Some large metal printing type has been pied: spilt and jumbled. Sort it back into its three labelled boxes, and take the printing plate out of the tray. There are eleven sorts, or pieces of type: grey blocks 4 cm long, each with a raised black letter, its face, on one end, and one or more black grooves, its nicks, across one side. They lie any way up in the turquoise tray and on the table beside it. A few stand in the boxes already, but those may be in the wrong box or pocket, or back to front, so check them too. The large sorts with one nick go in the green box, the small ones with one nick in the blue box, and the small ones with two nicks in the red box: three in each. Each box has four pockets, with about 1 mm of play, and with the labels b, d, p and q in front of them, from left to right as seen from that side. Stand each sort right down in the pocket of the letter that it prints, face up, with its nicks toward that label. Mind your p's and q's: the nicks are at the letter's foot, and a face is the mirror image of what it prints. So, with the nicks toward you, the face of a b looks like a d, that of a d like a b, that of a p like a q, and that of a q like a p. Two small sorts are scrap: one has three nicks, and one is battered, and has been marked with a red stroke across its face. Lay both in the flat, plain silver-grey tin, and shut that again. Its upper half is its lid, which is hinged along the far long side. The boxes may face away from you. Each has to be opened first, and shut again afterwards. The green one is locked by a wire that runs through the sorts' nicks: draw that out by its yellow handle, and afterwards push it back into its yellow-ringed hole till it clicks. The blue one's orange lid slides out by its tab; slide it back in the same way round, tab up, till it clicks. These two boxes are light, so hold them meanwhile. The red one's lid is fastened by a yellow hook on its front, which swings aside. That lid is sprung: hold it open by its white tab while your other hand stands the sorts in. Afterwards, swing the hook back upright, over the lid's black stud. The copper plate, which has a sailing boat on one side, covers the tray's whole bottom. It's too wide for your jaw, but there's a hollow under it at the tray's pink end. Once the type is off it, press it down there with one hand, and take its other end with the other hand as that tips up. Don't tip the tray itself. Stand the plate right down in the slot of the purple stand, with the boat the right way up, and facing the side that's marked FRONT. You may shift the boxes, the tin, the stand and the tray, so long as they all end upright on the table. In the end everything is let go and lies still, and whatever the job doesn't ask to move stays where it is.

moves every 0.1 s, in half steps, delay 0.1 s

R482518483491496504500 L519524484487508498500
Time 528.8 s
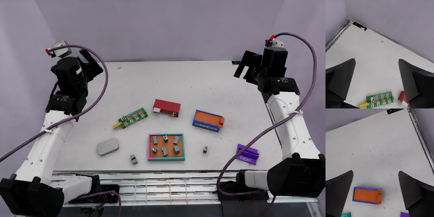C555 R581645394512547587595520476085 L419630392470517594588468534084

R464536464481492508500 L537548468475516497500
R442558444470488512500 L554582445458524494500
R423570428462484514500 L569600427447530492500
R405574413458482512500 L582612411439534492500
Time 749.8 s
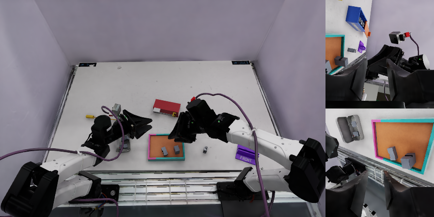C555 R504686341445578530581559497030 L482675355577518561509402517039

R536556487529446386500 L500496510
R535554491520458413500 L499500506
R538550495514470434500
R540534498510484455500
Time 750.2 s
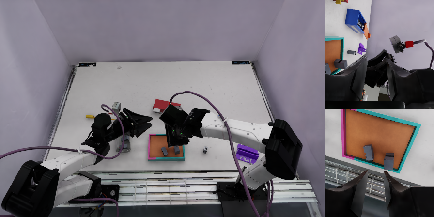C555 R505696338477593530596516523030 L482675357577518562510402516039

R533514502508490470500
R522506500506492478500
R518504499505494483500
R514504499503496483500
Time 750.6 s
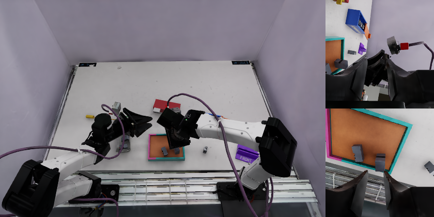C555 R508698338484594532596507527030 L482675357577518562510402516039

R514504497503496485500
R512502498502496487500
R506500501502498491500
R502496502
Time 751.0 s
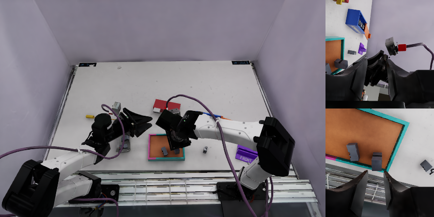C555 R509699338489594532596501529030 L482675357577518562510402516039

R498498502
hold
hold
hold
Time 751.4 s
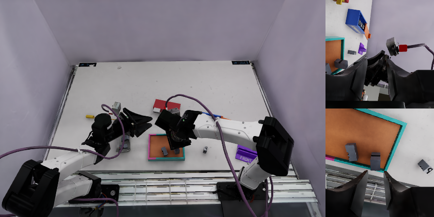C555 R510698338491594533596499529030 L482675357577518562510402516039

R494510503501502504500 L506462489520510500500
R489518506 L514428477539522503500
R491530504 L515428462573536508500
R494542503 L514440448599550515500
R500544500 L513466440622554521500
R507546497498502500500 L514478434638556526500
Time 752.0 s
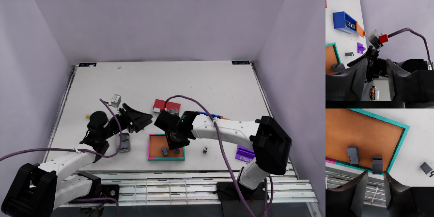C555 R508701339490594533596500529030 L483665355584503555513402485039

R506534497 L515484430648554526500
R502524498 L512482428653552523500
R502516498 L516490434638544520500
R504516497 L517500442622536517500
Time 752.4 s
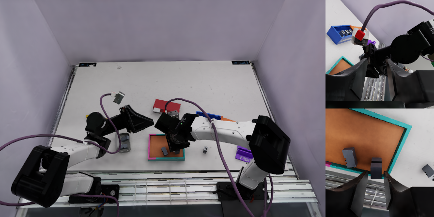C555 R509704338491594533596499529030 L485663349595487529512431428039

R504516497 L525496452590526511500
R506516497 L534496465562520506500
R506514497498502500470 L528498476535514503500
R502508498500502500470 L518502488519508502500
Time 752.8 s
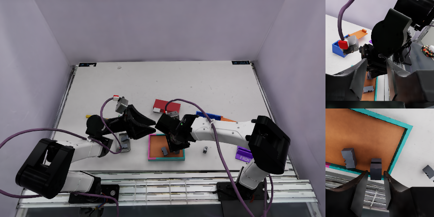C555 R509705338491594533596499529025 L489661343598483510504468405039

R498502500500502502480 L507508493507504503500
R500502500500502500481 L505508493
R500502500500502500481 L505508493
L505508493
